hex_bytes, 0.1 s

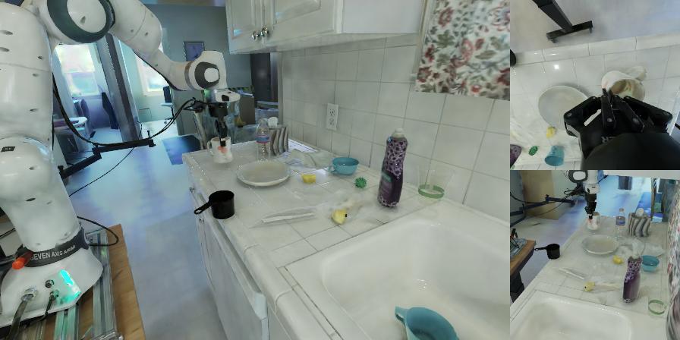R -151 293 1002, 1 100 0, -32 1 95, 7. Camera 630, -2 39 92, 100 6 0

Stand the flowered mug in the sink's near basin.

800800800800800800FFF
